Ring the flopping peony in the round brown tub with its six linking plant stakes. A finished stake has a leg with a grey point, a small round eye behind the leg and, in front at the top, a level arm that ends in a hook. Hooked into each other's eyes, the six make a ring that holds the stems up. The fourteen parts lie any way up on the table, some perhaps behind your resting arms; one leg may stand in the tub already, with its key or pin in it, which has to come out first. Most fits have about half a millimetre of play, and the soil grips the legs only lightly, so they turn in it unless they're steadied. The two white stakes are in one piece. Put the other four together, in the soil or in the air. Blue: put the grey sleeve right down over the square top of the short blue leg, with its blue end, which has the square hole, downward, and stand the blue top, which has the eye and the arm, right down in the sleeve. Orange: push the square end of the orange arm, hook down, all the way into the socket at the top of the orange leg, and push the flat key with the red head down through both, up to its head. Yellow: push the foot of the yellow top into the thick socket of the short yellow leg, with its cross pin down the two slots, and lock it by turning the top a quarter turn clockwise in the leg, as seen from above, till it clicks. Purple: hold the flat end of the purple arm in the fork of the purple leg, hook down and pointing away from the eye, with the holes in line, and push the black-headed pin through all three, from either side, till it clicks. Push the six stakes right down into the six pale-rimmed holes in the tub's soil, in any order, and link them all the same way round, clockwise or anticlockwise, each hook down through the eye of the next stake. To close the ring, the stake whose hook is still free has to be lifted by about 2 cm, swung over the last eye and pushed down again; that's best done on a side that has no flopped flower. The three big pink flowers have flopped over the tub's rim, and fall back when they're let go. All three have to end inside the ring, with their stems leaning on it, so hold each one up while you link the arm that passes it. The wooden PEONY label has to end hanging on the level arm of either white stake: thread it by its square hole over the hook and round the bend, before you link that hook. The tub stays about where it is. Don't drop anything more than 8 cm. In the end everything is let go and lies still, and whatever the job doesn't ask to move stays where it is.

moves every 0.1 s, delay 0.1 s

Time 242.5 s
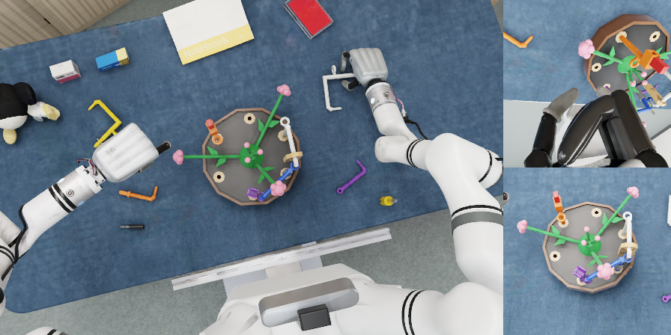C585 R563751337446584500488493599025e590654264 L449700273542590488574473561023e413619212

hold
hold
R501502500500500500477
R501503500500500500477
R500502499500500500495
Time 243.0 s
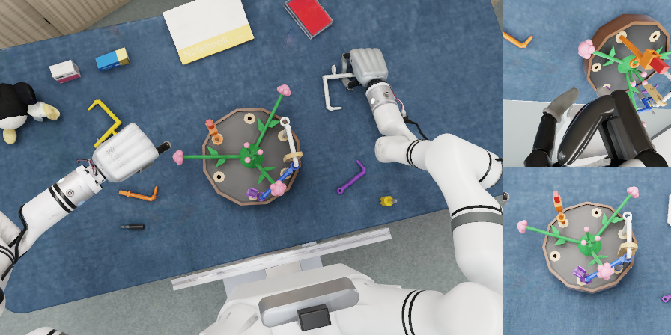C585 R564751337446584500488492599010e590655264 L449700273542590488574473561023e413619212

R500501499500500500495
R500501499500500500495
R500501499
R500502499
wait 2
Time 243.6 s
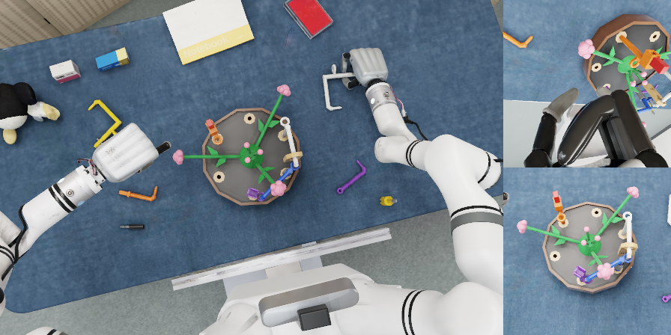C585 R564751337446584501488492599010e589655264 L449700273542590488574473561023e413619212

R500501498
R500501498
hold
hold
